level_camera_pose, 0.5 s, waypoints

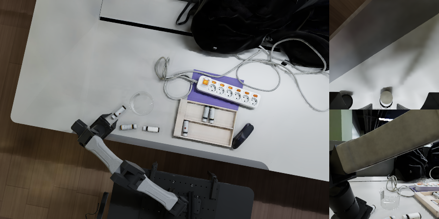R -268 1475 65, 25 89 39, -68 -13 73, 40. Camera 1508, -1 100 7, 100 1 0
R433869266525589539432487573040

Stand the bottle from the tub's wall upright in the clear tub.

R432872268525588541433486573040
